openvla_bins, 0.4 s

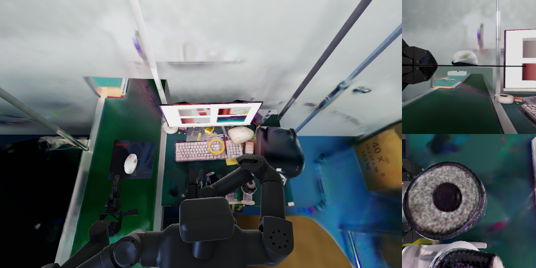R -33 360 1223, -1 31 95, 100 2 1, 55. L -436 227 1094, 1 -91 41, -1 41 91, 2. Camera 1287, 1 -41 -91

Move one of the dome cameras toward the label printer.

128 128 129 128 130 128 160 128 128 128 128 128 128 0
